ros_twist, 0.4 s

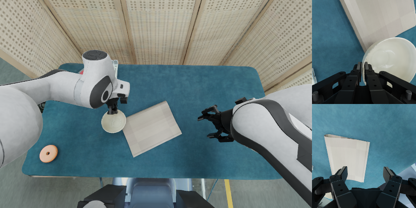R 409 -208 230, -1 40 -92, -80 -55 -23, 68. L 488 206 128, -21 5 -98, -98 -9 20, 6. Camera 285 -9 759, 37 2 -93, 7 -100 1

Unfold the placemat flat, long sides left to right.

right_twist: {linear: {x: 0.059, y: 0.025, z: -0.051}, angular: {x: 0.26, y: -0.08, z: 0.41}}
right_gripper: {position: 0.068}
left_twist: {linear: {x: -0.017, y: 0.140, z: 0.000}, angular: {x: -0.03, y: 0.07, z: 0.00}}
left_gripper: {position: 0.000}
